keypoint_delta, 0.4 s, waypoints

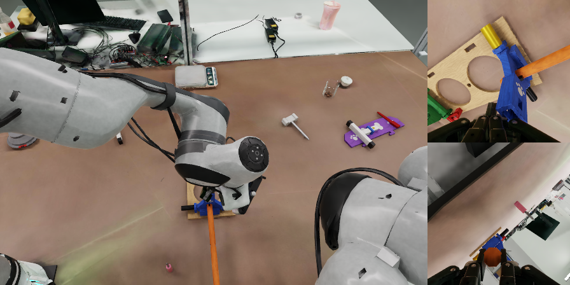R 15 791 77, -38 32 87, -74 -67 -8, 22. L -21 732 412, -29 91 31, -48 15 -87, 1. Camera 857, 0 79 62, 100 0 0

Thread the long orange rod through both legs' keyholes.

R496501519481483499515512502 L497498503504500504500501496
